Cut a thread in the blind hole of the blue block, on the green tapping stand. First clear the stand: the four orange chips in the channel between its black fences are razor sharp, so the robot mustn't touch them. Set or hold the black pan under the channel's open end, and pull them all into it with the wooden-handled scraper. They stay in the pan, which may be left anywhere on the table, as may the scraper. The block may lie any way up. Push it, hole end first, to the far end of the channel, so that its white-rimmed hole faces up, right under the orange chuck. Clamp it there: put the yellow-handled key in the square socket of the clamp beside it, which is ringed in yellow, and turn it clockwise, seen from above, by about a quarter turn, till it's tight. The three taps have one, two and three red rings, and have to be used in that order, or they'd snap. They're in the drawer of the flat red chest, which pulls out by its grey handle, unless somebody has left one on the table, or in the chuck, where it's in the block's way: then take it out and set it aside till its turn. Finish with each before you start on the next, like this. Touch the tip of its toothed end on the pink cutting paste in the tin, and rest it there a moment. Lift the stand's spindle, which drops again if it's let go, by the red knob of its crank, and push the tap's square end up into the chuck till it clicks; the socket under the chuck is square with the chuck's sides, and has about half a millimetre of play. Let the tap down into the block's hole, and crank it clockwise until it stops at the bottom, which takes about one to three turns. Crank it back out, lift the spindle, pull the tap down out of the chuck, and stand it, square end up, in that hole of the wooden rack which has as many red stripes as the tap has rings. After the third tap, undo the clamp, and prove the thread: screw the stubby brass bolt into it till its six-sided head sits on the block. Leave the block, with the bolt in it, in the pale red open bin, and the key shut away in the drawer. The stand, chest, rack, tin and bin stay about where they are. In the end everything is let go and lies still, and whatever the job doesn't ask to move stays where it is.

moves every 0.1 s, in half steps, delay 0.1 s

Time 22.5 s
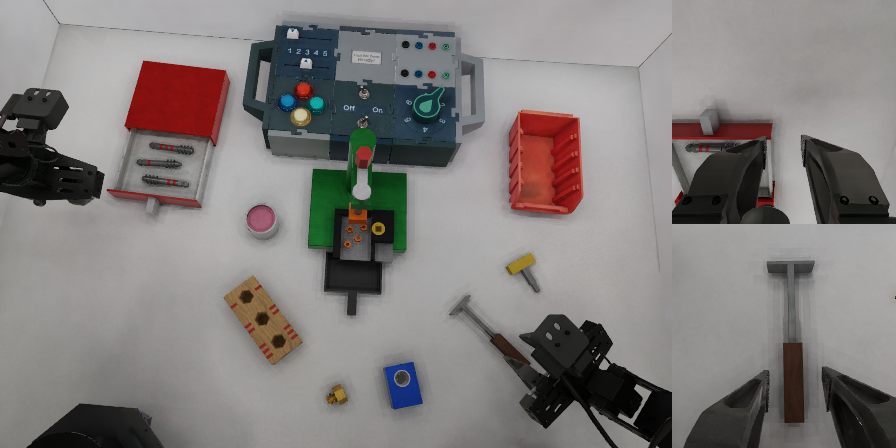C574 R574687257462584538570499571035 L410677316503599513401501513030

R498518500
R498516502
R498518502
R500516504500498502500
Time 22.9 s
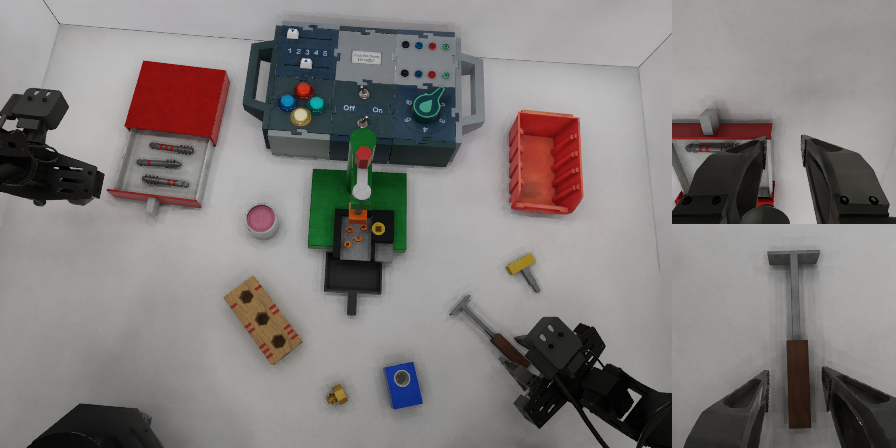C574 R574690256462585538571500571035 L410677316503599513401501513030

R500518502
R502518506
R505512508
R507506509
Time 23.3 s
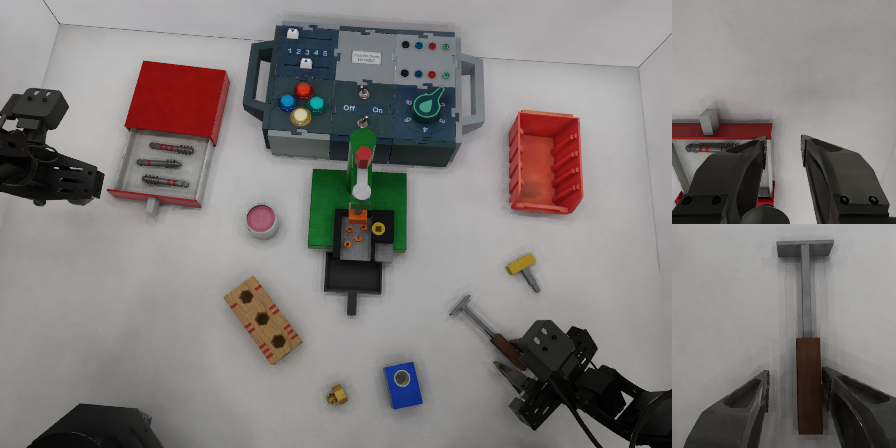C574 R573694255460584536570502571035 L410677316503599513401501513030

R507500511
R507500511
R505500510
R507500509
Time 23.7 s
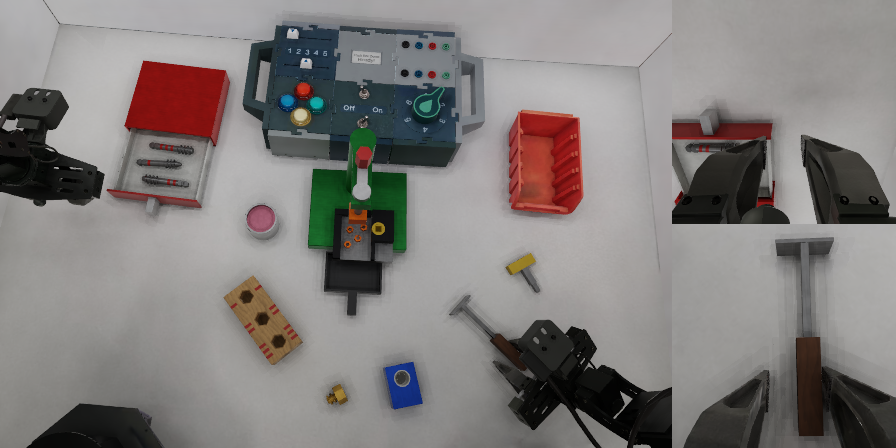C574 R573694256461584536570502571035 L410677316503599513401501513030

R505500508
R502500504
hold
hold
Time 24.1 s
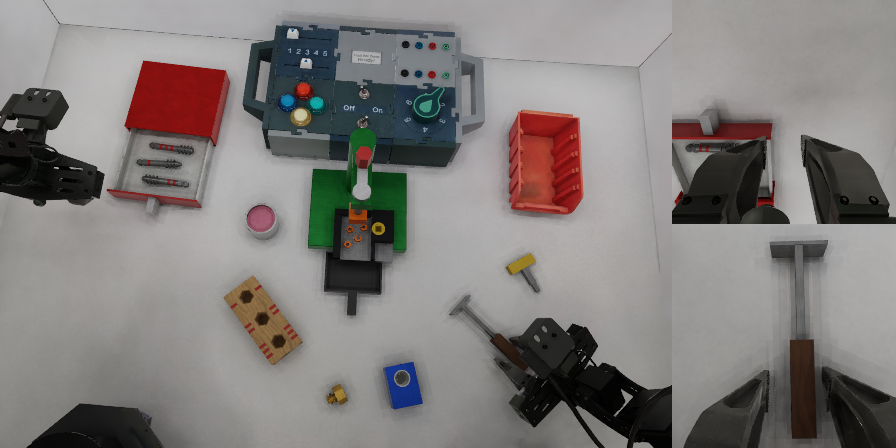C574 R573694256461584537570501571035 L410677316503599513401501513030

hold
hold
R500500500500500500464
R502500500500500500464
R500500500500500500478
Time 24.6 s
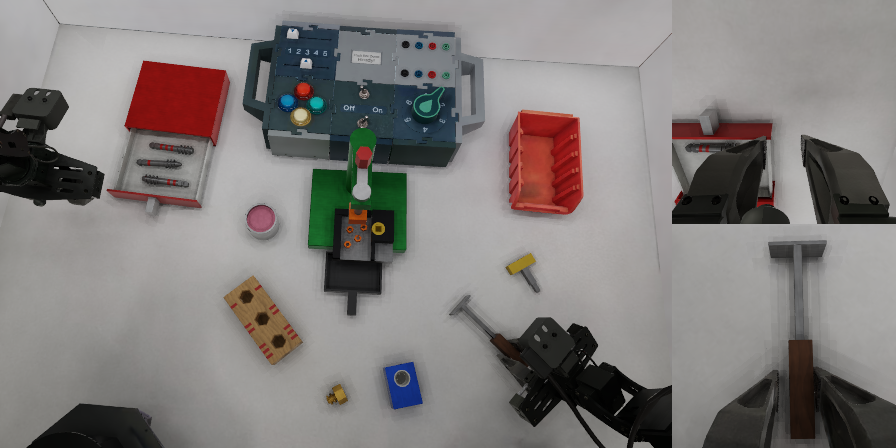C574 R574694257461584537570501571016 L410677316503599513401501513030

R500500500500500500485
R500500500500500500485
R498500500500498500485
R490466499502500496490
R484430499502502494490
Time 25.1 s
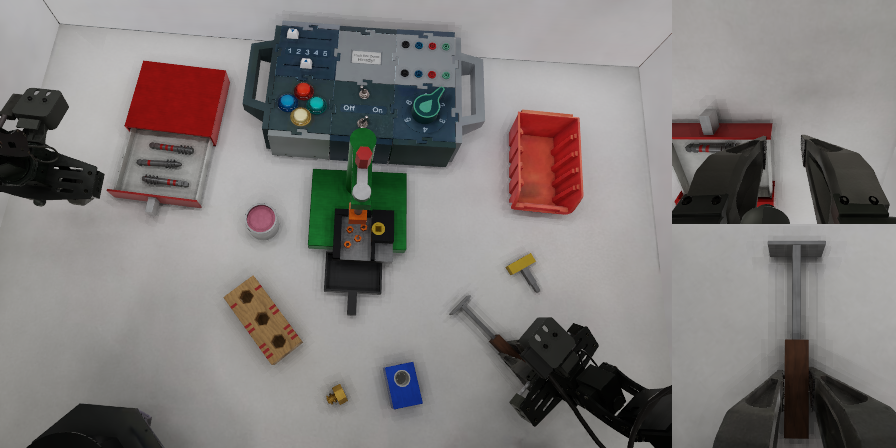C574 R574693257462584538571501571016 L410677316502599513401501513030

R453418494505496488490
R429426486508486479490
R406434482513484485490
R402434484515488491490
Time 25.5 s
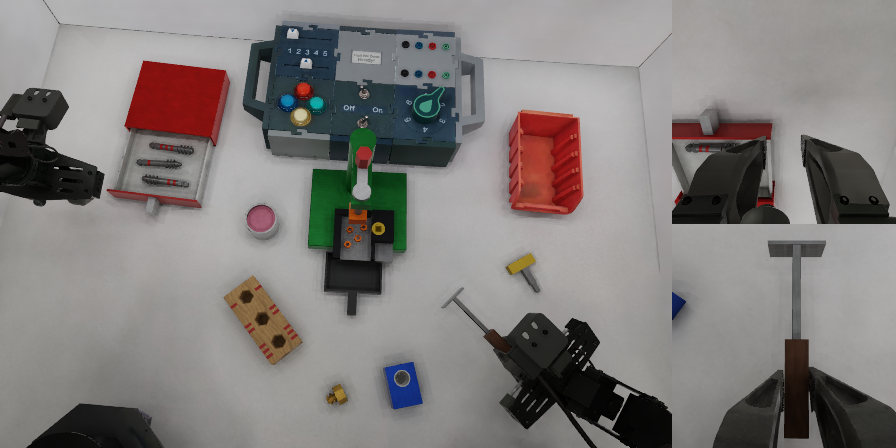C574 R565680257467585540569493572016 L410677316502599513401501513030

R409450495510498497490
R418466509502504500490
R447480514498506502490
R454490532494518502490
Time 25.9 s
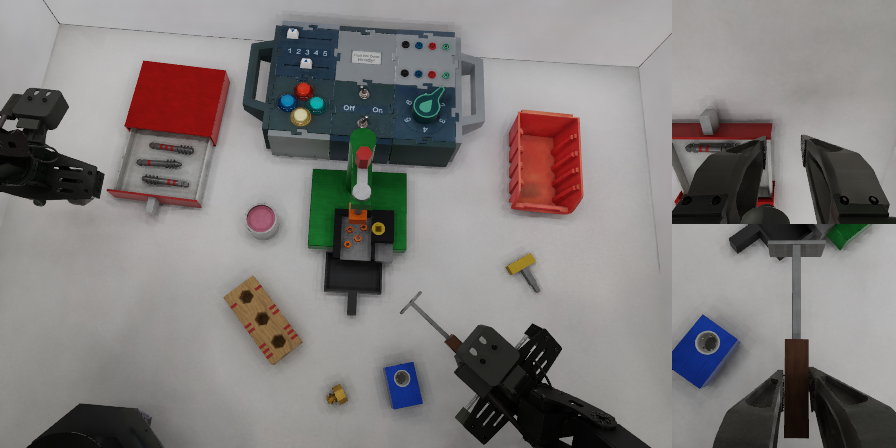C574 R550672256467584543567489573016 L410677316502599513401501513030

R458498546490532501490
R456502546490532499490
R463506539492528499490
R471508535494528498490
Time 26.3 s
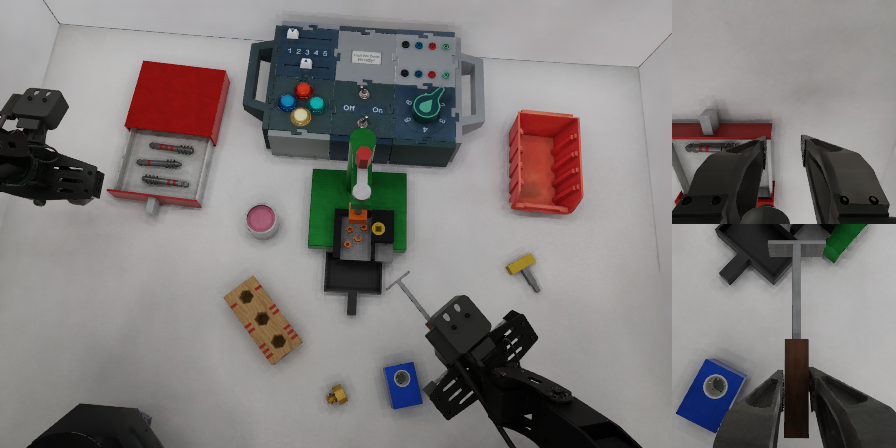C574 R544672262474587542579493561016 L410677316502599513401501513030

R473506536496526498490
R461508539496530496490
R450510546496538496490
R434510546498542500490
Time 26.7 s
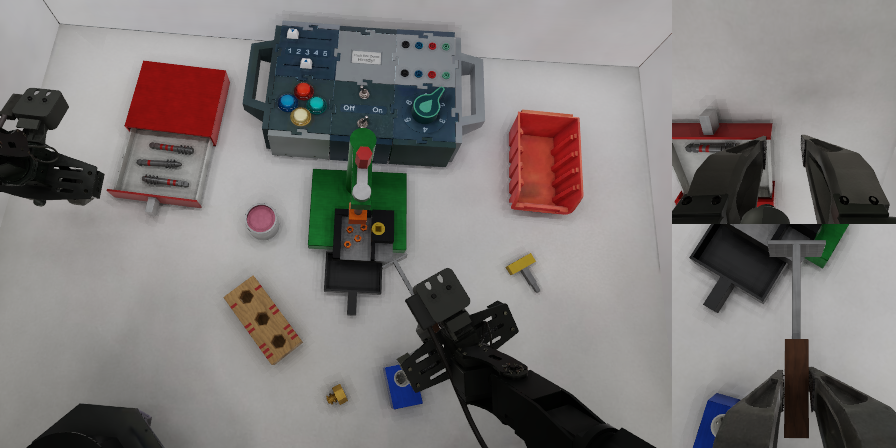C574 R539675267484589542589495545016 L410677316502599513401501513030

R423510544500542502490
R442504533500528502490
R440502527502528502490
R436500525504534504490
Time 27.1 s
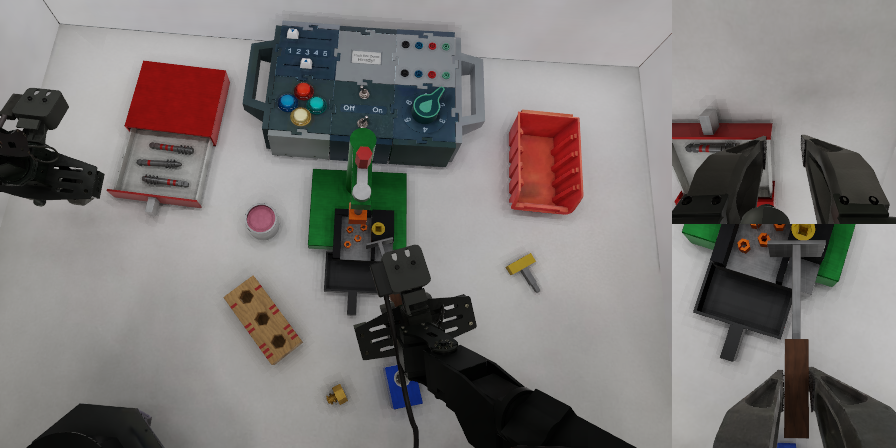C574 R529677273493590543597496524016 L410677316502599513401501513030

R445498519504526502490
R449498518504524504490
R452498522504528506490
R452496522506528505490
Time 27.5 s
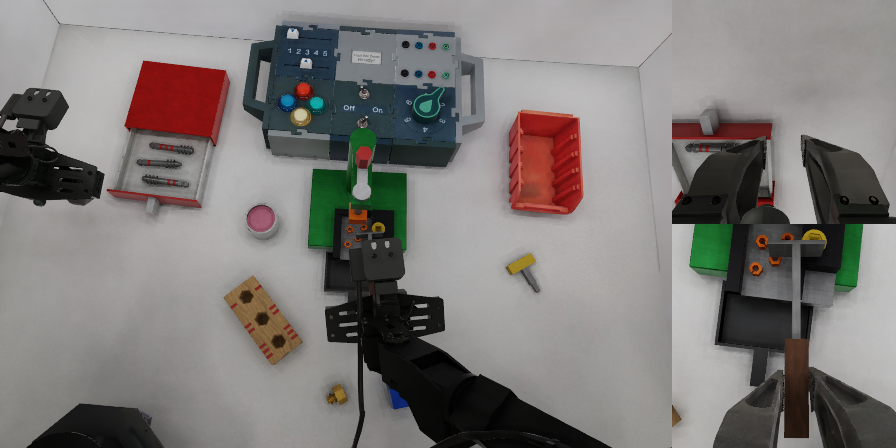C574 R521679276499590544600498506016 L410677316502599513401501513030

R465494515504516504490
R475492518504508502490
R484490525504504502490
R486492527
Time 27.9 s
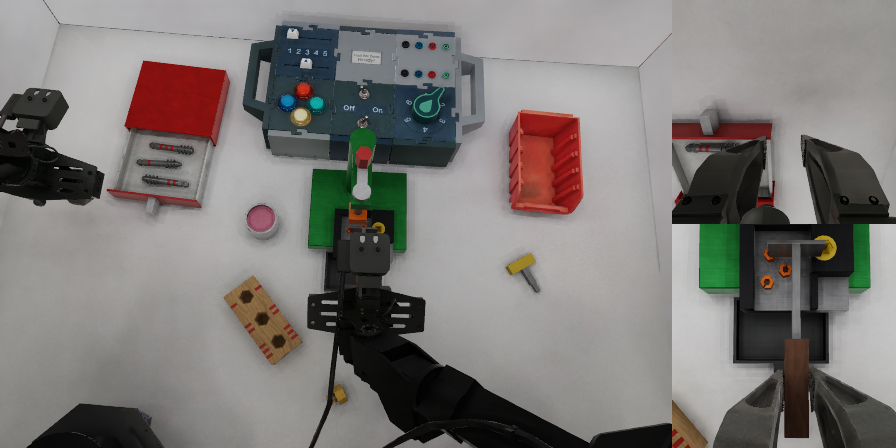C574 R517680279503589545600499497016 L410677316502599513401501513030

R488490527
R490490527504504502490
R490490527
R490490527
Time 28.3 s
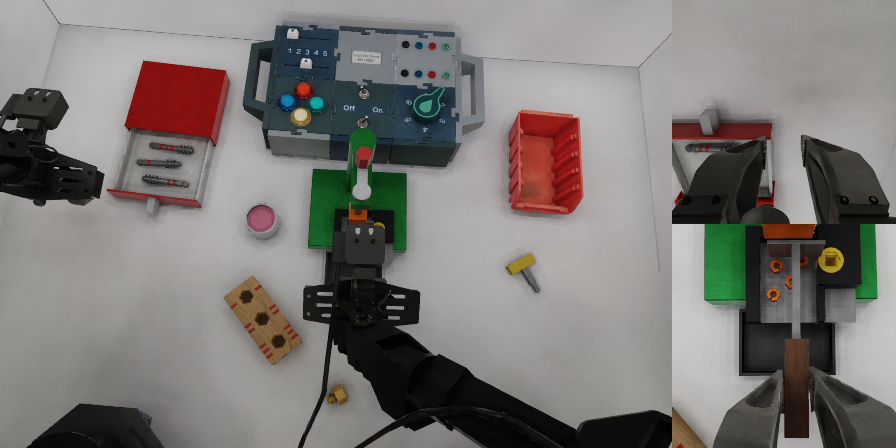C574 R516680281503589545600499496016 L410677316502599513401501513030

R492490523
R493488517
R495488512
R495488512
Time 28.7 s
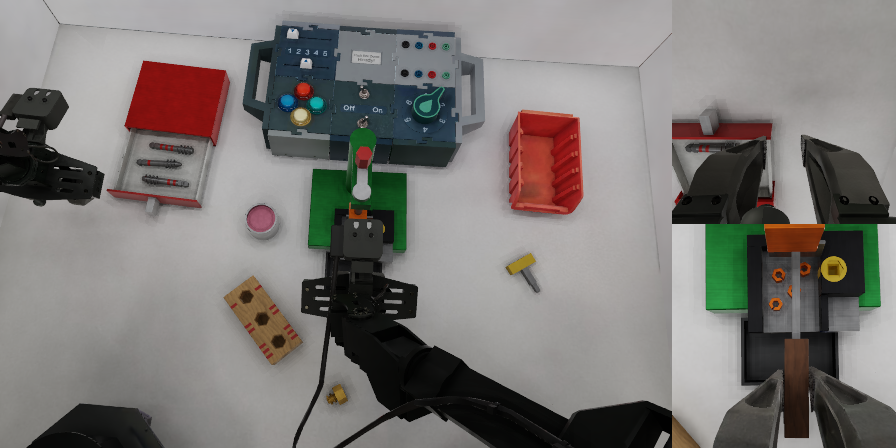C574 R515681283503589545600498495016 L410677316502599513401501513030

R495488510
R497488510
R497490508
R497490506
R496492504
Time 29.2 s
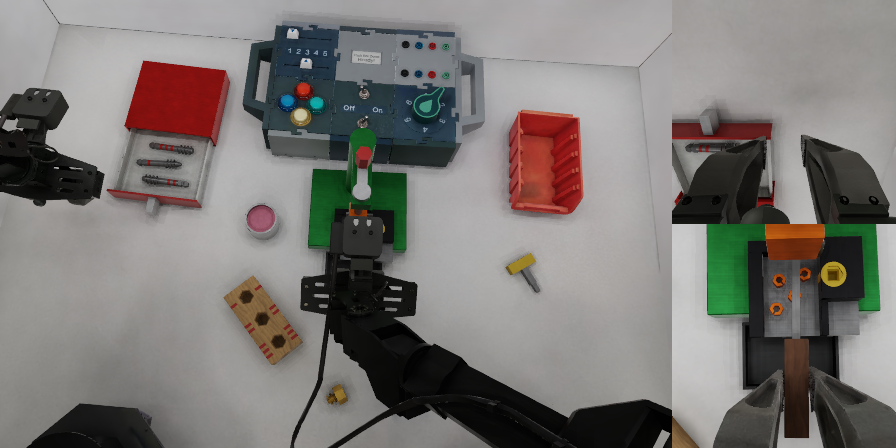C574 R515680284504589546600499495016 L410677316502599513401501513030

R498494502
R498492502
R498494502
R498496502
hold
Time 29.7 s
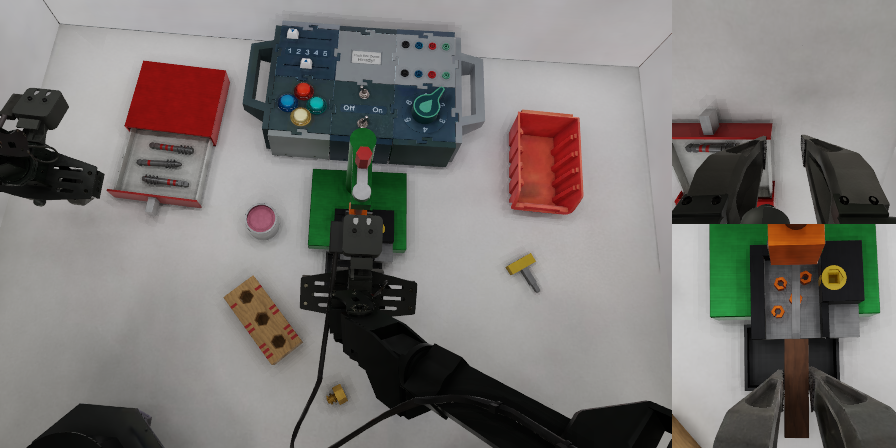C574 R515680285503589546600499495016 L410677316502599513401501513030

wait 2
R500506500500498502490
R500514500500496502490
R504526498
R508536495
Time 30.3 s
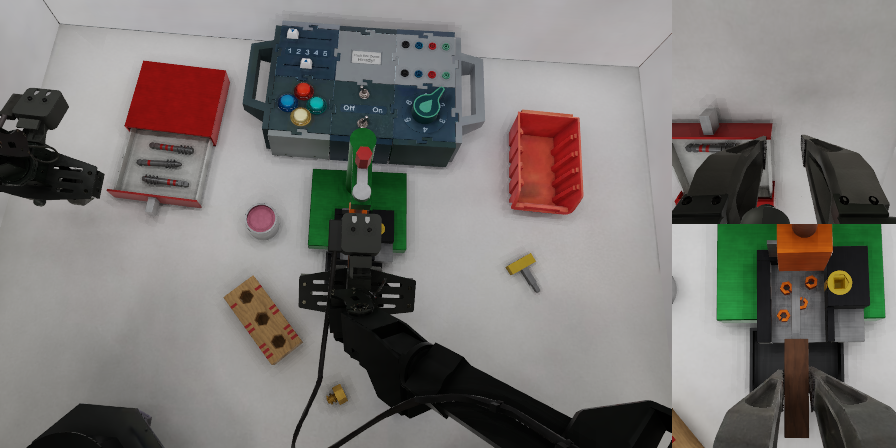C574 R514679286501588547600501496016 L410677316503599513401501513030

R510534475
R511526457
R509520443496498494490
R503516438498496494490
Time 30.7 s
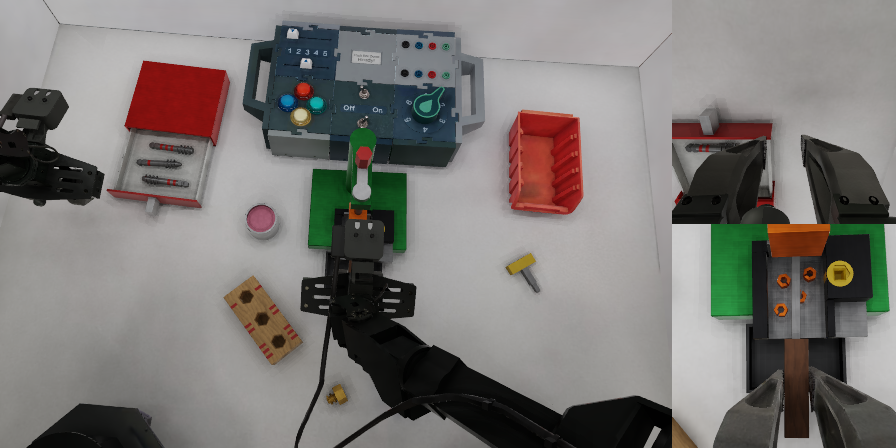C574 R515682283501588547600501495016 L410677316503599513401501513030

R501508444
R504506450
R506506455
R507508457
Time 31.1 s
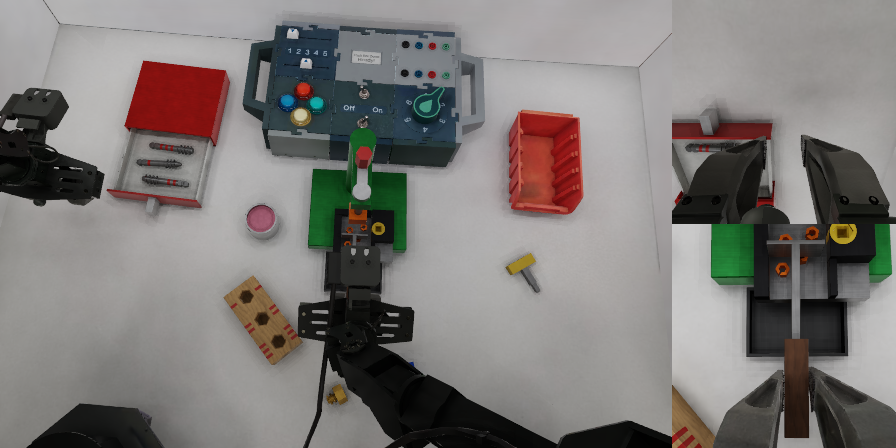C574 R514683276501588547600501496016 L410677316503599513401501513030

R505508457
R507506457
R507506457
R505508457
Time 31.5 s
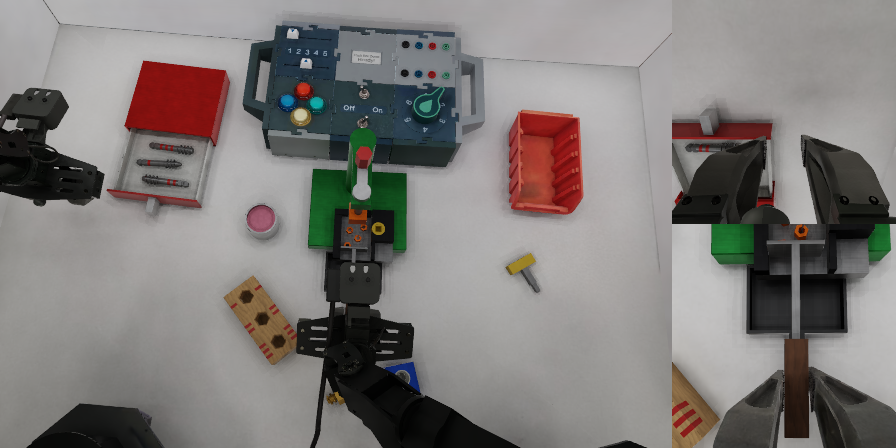C574 R513683270501588547600501496016 L410677316503599513401501513030

R507488459
R505464461
R508470473
R510490481
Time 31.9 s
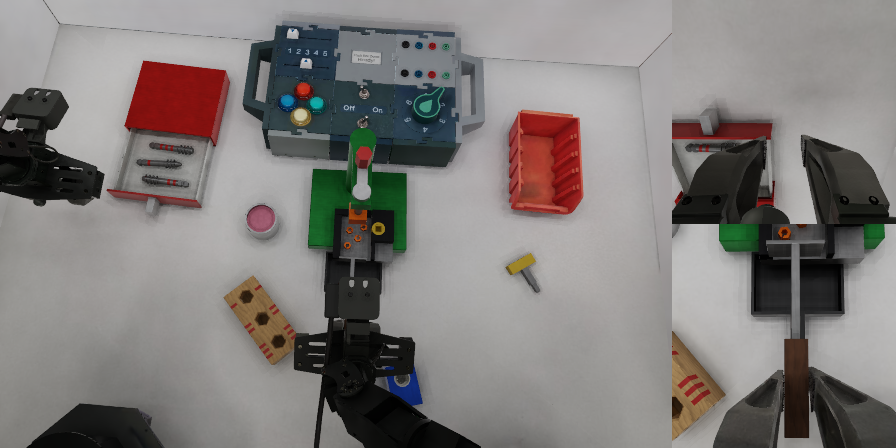C574 R513679266500588547600501497016 L410677316503599513401501513030

R511506485
R511510487
R511510489
R507508491
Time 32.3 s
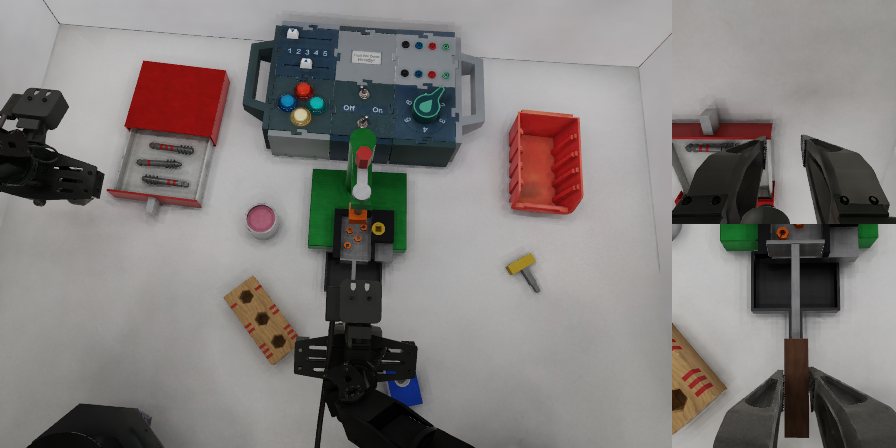C574 R513678265501588547600501496016 L410677316503599513401501513030

R505506494
R502506496
R502504498
R502504500
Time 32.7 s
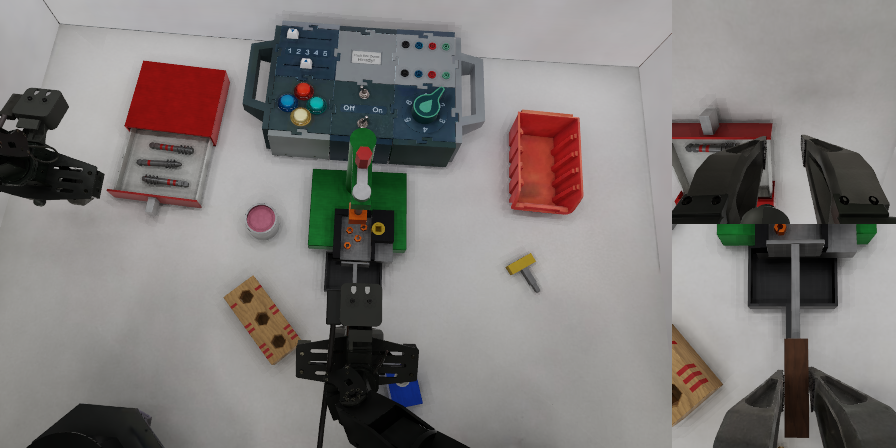C574 R514678264502588547600500497016 L410677316503599513401501513030

hold
R502504500
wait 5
R500490530
R503482556
R503478558
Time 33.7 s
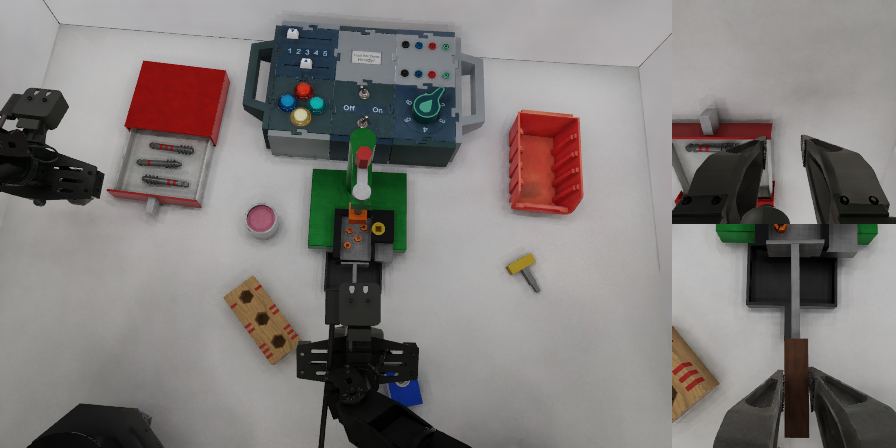C574 R514678265502589546600498499016 L410677316503599513401501513030

R503492560500506504490
R494502555
R494508553
R498506548
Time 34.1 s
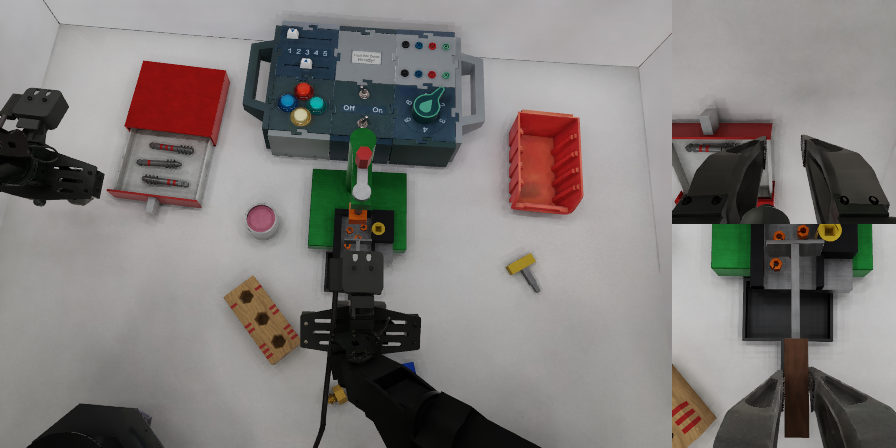C574 R515678274503589546600498498016 L410677316503599513401501513030

R497500532
R494496531
R492496529
R494496531
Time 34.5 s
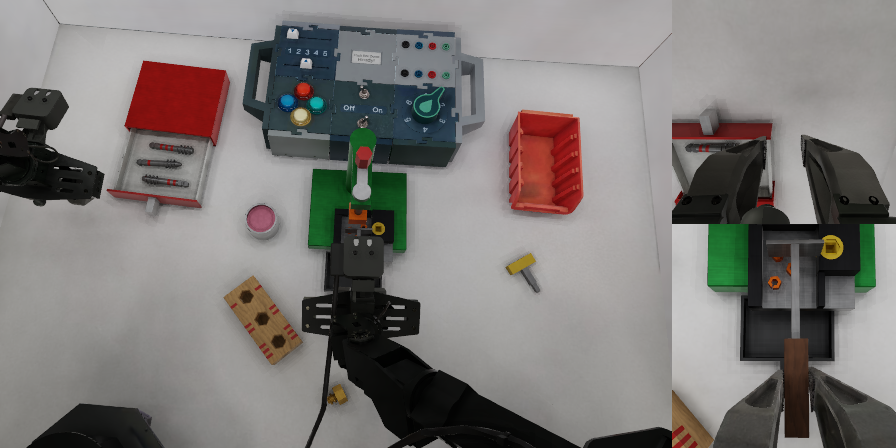C574 R516680278503589546600498498016 L410677316502599513401501513030

R494496531
R496496528
R494496529
R496494526
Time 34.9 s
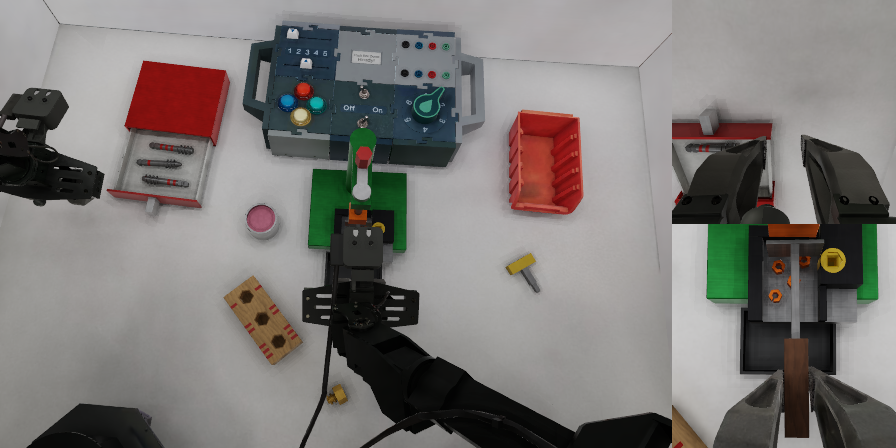C574 R516680281503589546600498498016 L410677316502599513401501513030

R496494520
R495492514
R495492512
R495492512
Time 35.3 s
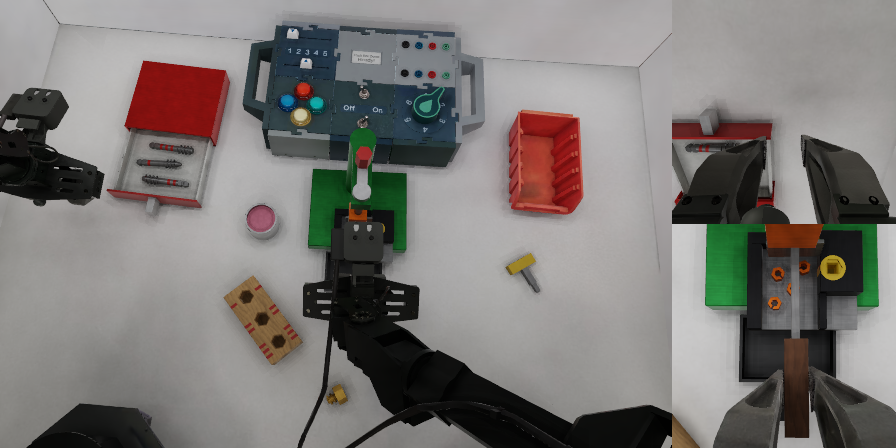C574 R516681282503589546600498498016 L410677316502599513401501513030

R493492513
R495492508
R497496506
R498496504
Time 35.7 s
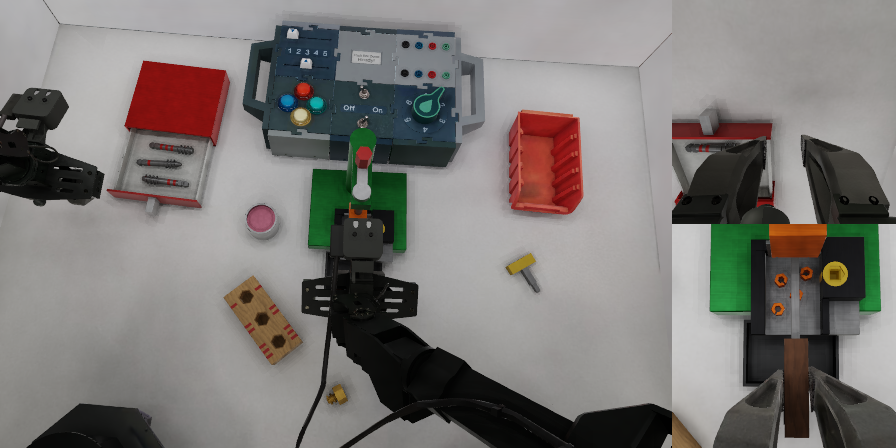C574 R515680284502589546600499497016 L410677316502599513401501513030

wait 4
R500504502
R502510504
R500522502
R502532502
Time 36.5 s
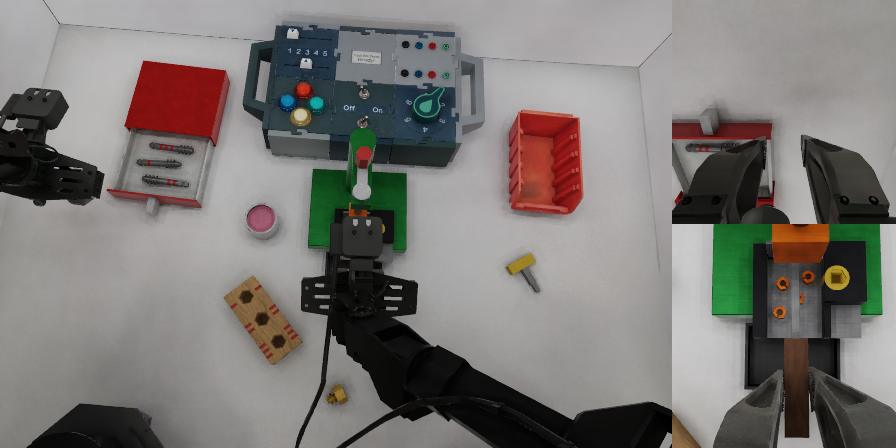C574 R515680284502588547600499497016 L410677316502599513401501513030

R501524482
R499512466
R502508450
R499506440
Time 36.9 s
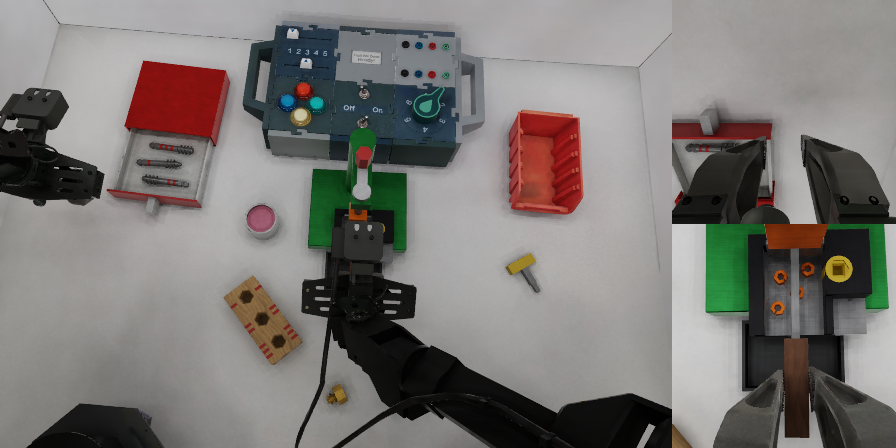C574 R515683283502588547600500496016 L410677316502599513401501513030

R500500446
R500500450
R502500456
R503500460
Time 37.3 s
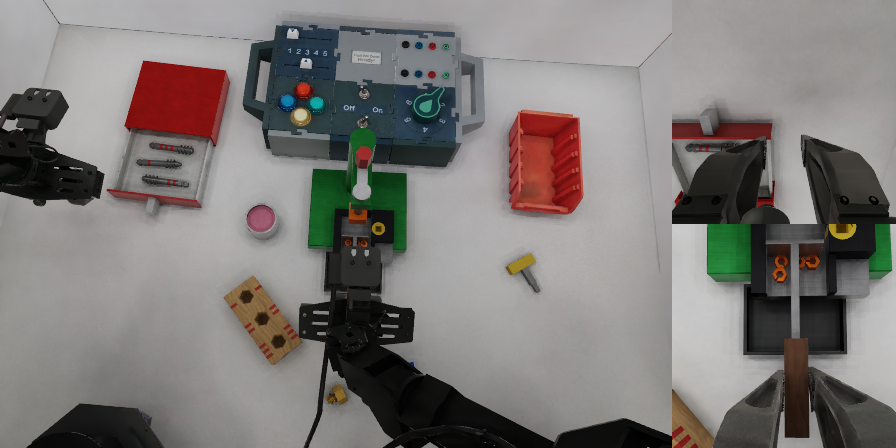C574 R514684275502589546600500496016 L410677316502599513401501513030

R503500460
R505500461
R505500459
R505498461
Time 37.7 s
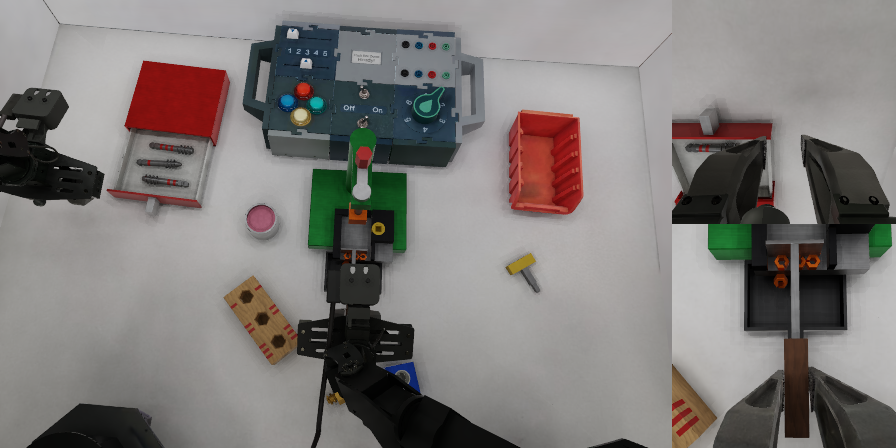C574 R514684270501589546600500496016 L410677316502599513401501513030

R505478461
R505458465
R504464476
R507486481
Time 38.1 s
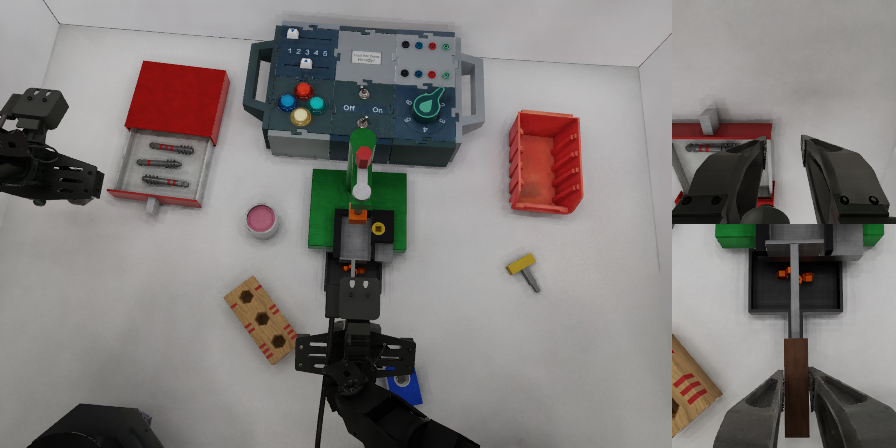C574 R513679266501588547600501496016 L410677316502599513401501513030

R511502487
R509502489
R507502489
R507502489
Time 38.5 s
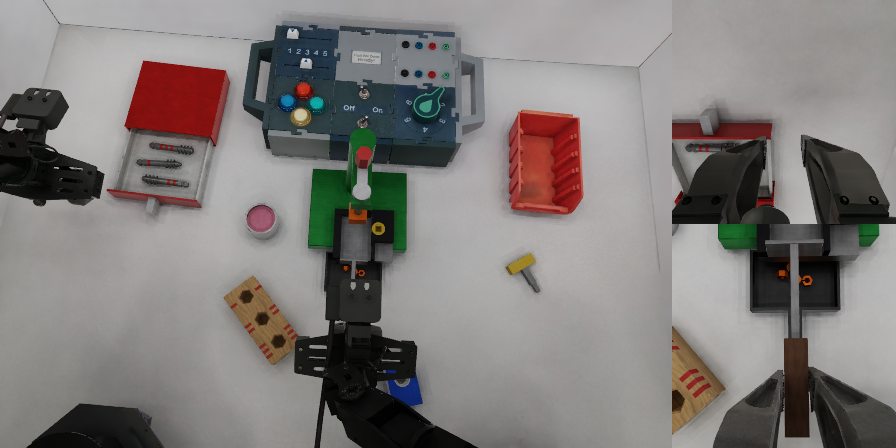C574 R513678265501588547600501496016 L410677316502599513401501513030

R505502492
R502502494
hold
hold
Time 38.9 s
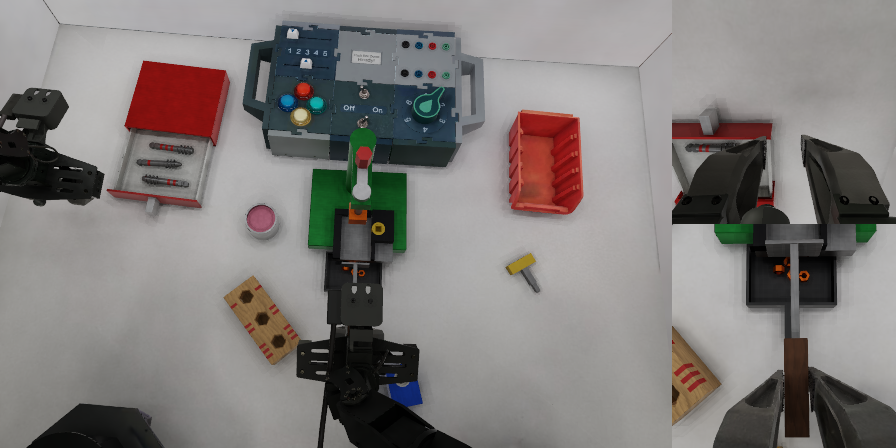C574 R514678264502589546600500497016 L410677316502599513401501513030

hold
hold
R524492500498484500490
R548486500496468500490
R567482505496460502490
